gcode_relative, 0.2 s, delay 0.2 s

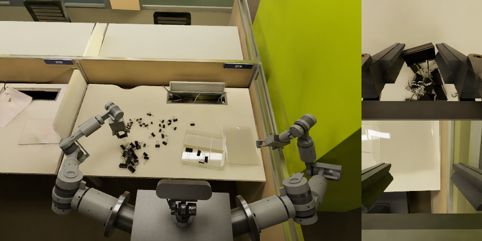R 402 -478 272, 24 3 -97, -4 -100 -4, 74. L 544 430 83, 0 0 -100, 26 -97 0, 41. Camera -178 8 1437, 54 1 -84, 4 -100 1

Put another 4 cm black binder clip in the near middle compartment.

T2 G91 G1 X-5.3 Y-7.1 Z-1.1 A0.2 B-0.1 C0.0 S29.1
